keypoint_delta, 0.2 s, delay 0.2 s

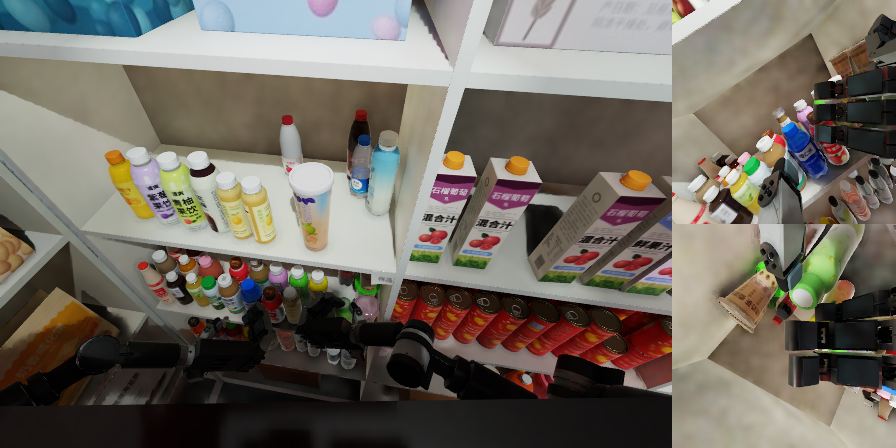R 24 774 401, 32 7 94, 95 1 -32, 0, tips -112 -66 130, -111 -113 122, -51 -81 92, -31 -101 87. L -282 764 344, -26 8 96, 97 0 26, 54, tips -110 61 134, -116 122 135, -92 142 135, -67 159 128. Base. Camera 951, 0 74 68, 100 0 0

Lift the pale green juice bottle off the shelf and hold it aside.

R500500501501498499501499499t499501500i500500500m500499501r500500500 L500500500496500499504500501t500500500i500500500m500500500r500499500 B500500500
